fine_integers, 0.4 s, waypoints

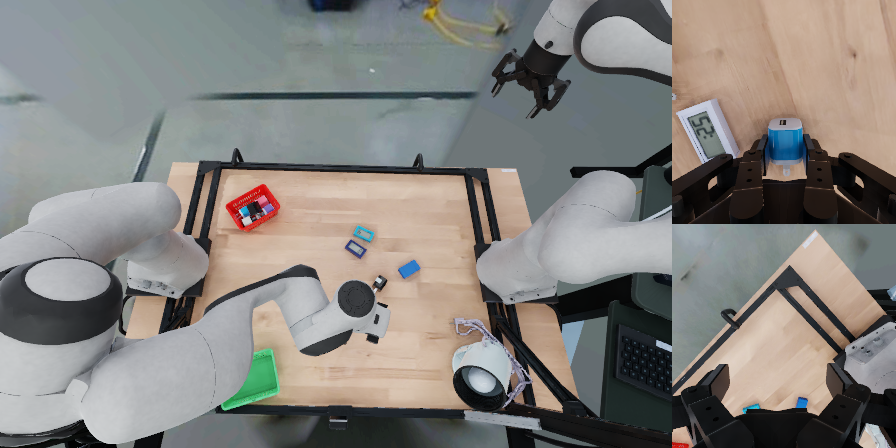R 296 -375 397, 0 0 -100, -70 -71 0, 85. L -144 -16 28, 0 0 -100, -95 31 0, 29. Camera -258 30 930, 41 -1 -91, 2 -100 2
29611,-37520,39736,29041,-11956,46,8495,-14424,-1565,2786,18473,-25409,31,2858

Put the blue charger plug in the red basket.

29615,-37528,39750,29038,-11962,48,8494,-12882,-82,9774,17933,-25801,-250,0
